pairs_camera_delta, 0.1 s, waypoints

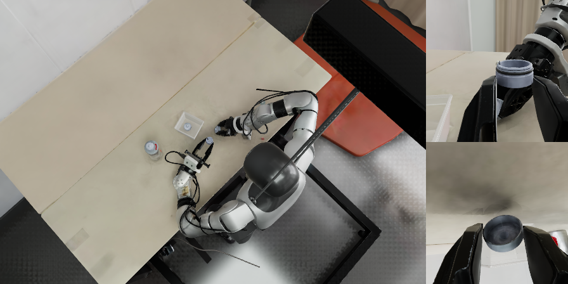R 23 -49 1440, -70 17 69, -18 90 -40, 30. L -17 3 1354, 56 -83 4, 82 55 -17, 25. Camera 1392, 0 -28 -96

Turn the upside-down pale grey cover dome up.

R: position x=+1 y=+1 z=+7 rotation rx=+0.4 ry=+0.1 rz=-0.1 grip=-30 | L: position x=+0 y=+0 z=-1 rotation rx=-0.2 ry=-0.2 rz=+0.1 grip=-25
